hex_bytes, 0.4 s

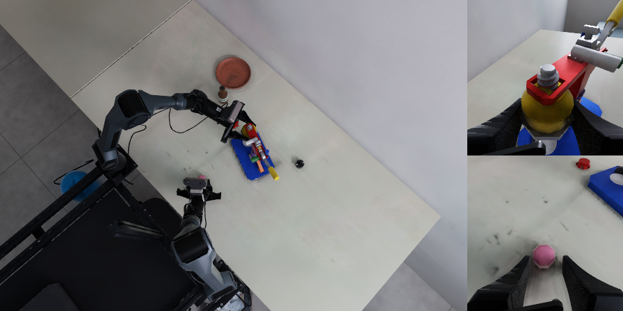R -125 1319 259, 8 67 74, 99 -1 -10, 42. L 53 1205 427, 84 38 -38, -42 1 -91, 56. Camera 1337, 0 96 27, 100 0 0

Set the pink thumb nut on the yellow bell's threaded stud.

7FF80181D80080080097D800800800800800800DA3
